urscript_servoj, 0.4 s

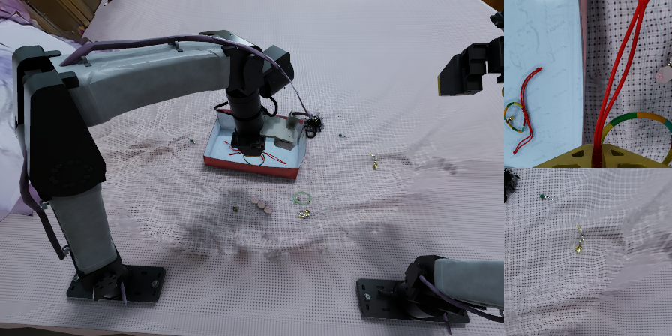R joints -13 76 98 -82 -6 -12, 275 -356 314, 50 -1 -86, 0 -100 1, 94. L joints -46 112 101 -71 0 49, 282 20 137, 10 -10 -99, -99 8 -11, 4. Camera -69 -5 548, 59 6 -81, 6 -100 -3
servoj([-0.2317, 1.3301, 1.7170, -1.4392, -0.1070, -0.2038]) # right
rq_move(0) # right
servoj([-0.8015, 1.9536, 1.7639, -1.2374, -0.0069, 0.8492]) # left
rq_move(245) # left

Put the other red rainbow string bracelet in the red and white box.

servoj([-0.7014, 2.1752, 2.2197, -1.4682, -0.0016, 0.9365]) # left
rq_move(255) # left
